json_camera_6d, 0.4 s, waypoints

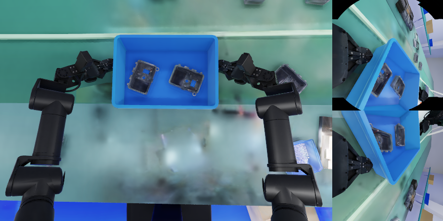R 221 -206 846, -60 -41 69, 55 -83 -2, 0. L -223 -209 858, 65 -40 65, 54 84 -1, 0. Camera 881, -3 -7 -100
{"right": {"position": [0.221, -0.206, 0.846], "rotation": [-0.585, -0.366, -0.723, 0.550, -0.835, -0.022], "gripper": 0.000}, "left": {"position": [-0.223, -0.209, 0.858], "rotation": [0.542, -0.358, -0.760, 0.537, 0.843, -0.015], "gripper": 0.000}}

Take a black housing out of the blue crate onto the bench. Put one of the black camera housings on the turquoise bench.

{"right": {"position": [0.244, -0.207, 0.830], "rotation": [-0.577, -0.354, -0.736, 0.536, -0.844, -0.014], "gripper": 0.000}, "left": {"position": [-0.250, -0.212, 0.843], "rotation": [0.537, -0.348, -0.769, 0.527, 0.850, -0.016], "gripper": 0.000}}
